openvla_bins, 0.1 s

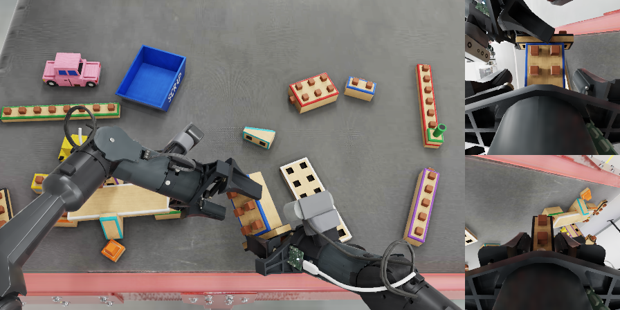R 56 137 718, -64 -10 76, -77 16 -62, 31. L 4 76 709, 85 36 39, -52 39 76, 85. Camera 840, 3 -46 -88

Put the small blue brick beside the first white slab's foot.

128 128 128 128 128 128 0 129 128 128 128 128 128 254
